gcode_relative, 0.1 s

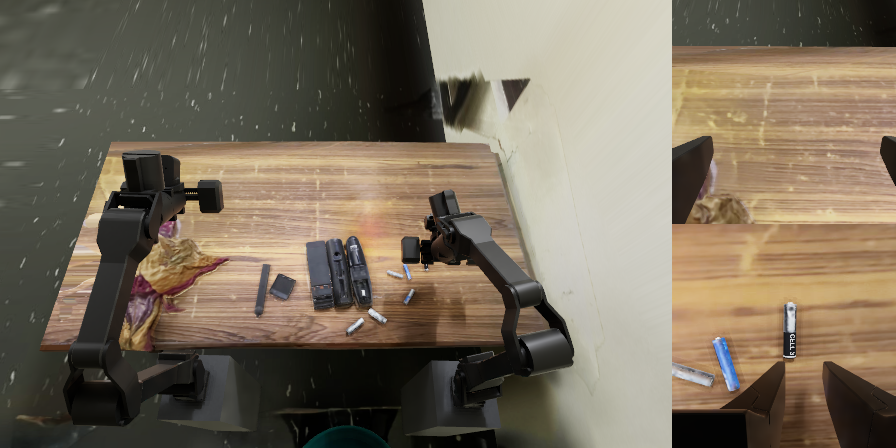R 300 -255 80, 24 -1 -97, -1 -100 1, 19. L 350 309 289, 77 1 -64, 2 -100 1, 86. Camera -127 -8 972, 50 0 -86, 2 -100 1

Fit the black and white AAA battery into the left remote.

T1 G91 G1 X-1.0 Y1.2 Z-1.8 A-0.3 B0.5 C0.2 S21.1
